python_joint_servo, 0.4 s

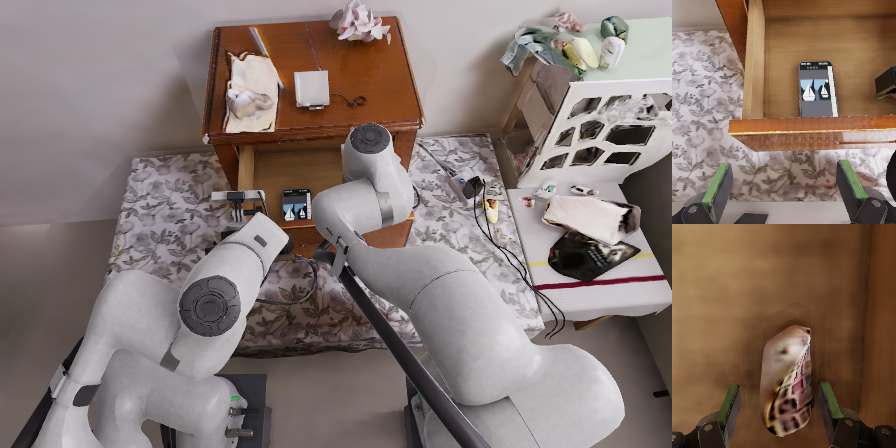R joints -13 -27 40 -138 17 125 14, 414 -83 319, 17 1 -99, 7 -100 0, 70. L joints -19 -75 -23 -155 1 115 -35, 258 132 477, 65 5 -76, 8 -100 0, 90. Camera -104 -31 1187, 48 1 -87, -1 -100 -1
right.servo_j([-0.223, -0.477, 0.696, -2.410, 0.295, 2.182, 0.250])
right.gripper.move(0.070)
left.servo_j([-0.334, -1.309, -0.394, -2.707, 0.017, 2.015, -0.609])
left.gripper.move(0.090)

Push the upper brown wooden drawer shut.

right.servo_j([-0.223, -0.475, 0.694, -2.405, 0.287, 2.176, 0.249])
right.gripper.move(0.071)
left.servo_j([-0.334, -1.305, -0.394, -2.705, 0.018, 2.015, -0.609])
left.gripper.move(0.091)
